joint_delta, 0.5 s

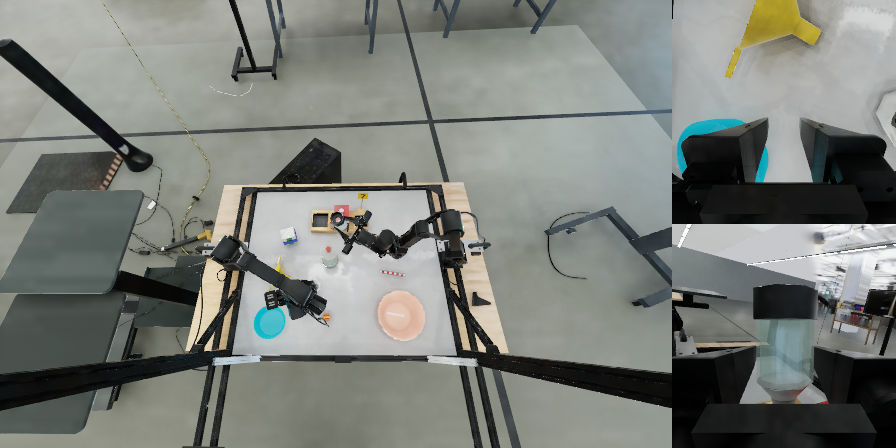R joints -2 114 39 85 29 166, 100 4 186, 52 85 14, 83 -53 17, 48. L joints -27 118 83 -78 6 47, -150 213 60, 8 37 -93, 30 -90 -33, 28. Camera -295 0 1026, 42 2 -91, 0 -100 -3

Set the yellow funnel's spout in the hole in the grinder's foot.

R500500500500500500458 L503445403481511724501
